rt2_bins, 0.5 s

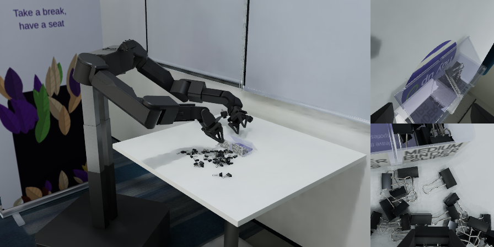R 555 14 85, 49 24 -84, 69 -69 21, 23. L 598 264 58, 40 -72 -56, 62 -24 75, 60. Camera 987 -1670 802, -32 88 -34, 94 34 0

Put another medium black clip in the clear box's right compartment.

0 149 161 133 124 105 145 205 128 128 128 128 128 128 101
